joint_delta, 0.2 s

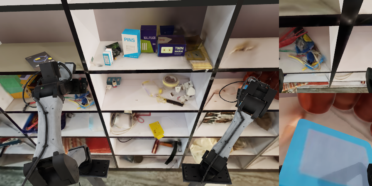R joints -39 131 81 19 -2 -19, 475 -655 350, 69 -50 -51, -44 -86 25, 98. L joints 20 52 65 -49 14 11, 274 332 602, 81 3 -58, 3 -100 0, 98. Camera -264 -12 1108, 69 6 -72, 6 -100 -3

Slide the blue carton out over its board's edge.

R487480483494481493500
